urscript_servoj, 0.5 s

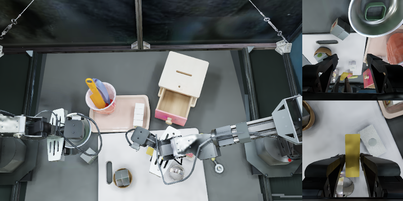R joints 5 8 20 -8 48 37, -23 -57 78, 8 21 -97, 90 -44 -2, 24. L joints 6 -31 55 -2 35 6, 22 196 128, 1 -50 -86, 100 1 0, 55. Camera -170 -17 995, 35 -2 -94, -3 -100 1
servoj([0.0886, 0.1476, 0.3519, -0.1354, 0.8454, 0.6473]) # right
rq_move(155) # right
servoj([0.1009, -0.5349, 0.9592, -0.0406, 0.6176, 0.1070]) # left
rq_move(23) # left

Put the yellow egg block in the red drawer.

servoj([-0.0165, 0.0811, 0.2265, -0.0551, 1.0836, 0.8841]) # right
rq_move(228) # right
rq_move(20) # left
